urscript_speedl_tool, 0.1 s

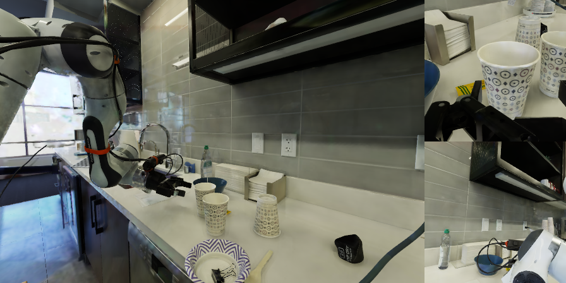R -96 246 664, 97 21 -14, -14 1 -99, 83. Camera 346, 0 8 100, 100 0 0

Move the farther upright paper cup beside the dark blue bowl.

speedl(in_tool([0.003, 0.004, -0.001, 0.00, 0.00, 0.00]), a=5)
rq_move(0)
